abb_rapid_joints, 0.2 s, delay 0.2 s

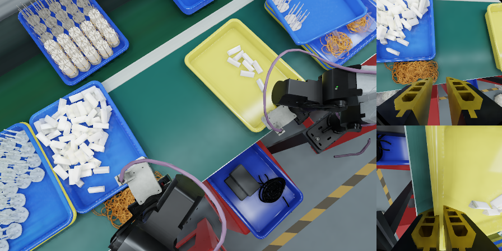R joints 48 67 29 -44 9 -49, 141 -281 21, 21 1 -98, 97 12 21, 4. L joints -70 79 66 -58 -21 -64, 158 144 158, 44 -15 -88, -7 -99 14, 25. Camera 124 85 744, 18 -14 -97, -58 -81 1
T_ROB_R: MoveAbsJ [48.1,66.7,29.4,-43.7,8.7,-49.3], vmax, fine, tool0;
T_ROB_R: g_MoveTo 3.6;
T_ROB_L: MoveAbsJ [-69.6,79.2,65.7,-57.8,-21.0,-63.9], vmax, fine, tool0;
T_ROB_L: g_MoveTo 24.6;

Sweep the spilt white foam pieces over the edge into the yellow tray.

T_ROB_R: MoveAbsJ [48.2,67.0,28.9,-44.1,10.6,-48.9], vmax, fine, tool0;
T_ROB_R: g_MoveTo 40.5;
T_ROB_L: g_MoveTo 24.4;
